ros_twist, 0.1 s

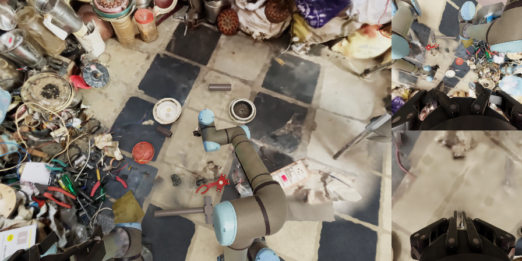R 646 -96 30, 0 0 -100, -14 99 0, 16. L 258 225 724, 47 2 -88, -3 100 1, 87. Camera 320 -19 1151, 31 -3 -95, -7 -100 0

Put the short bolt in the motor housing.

right_twist: {linear: {x: -0.014, y: -0.003, z: -0.004}, angular: {x: 0.00, y: 0.00, z: 0.00}}
right_gripper: {position: 0.016}
left_twist: {linear: {x: 0.000, y: 0.000, z: 0.000}, angular: {x: 0.00, y: 0.00, z: 0.00}}
left_gripper: {position: 0.087}
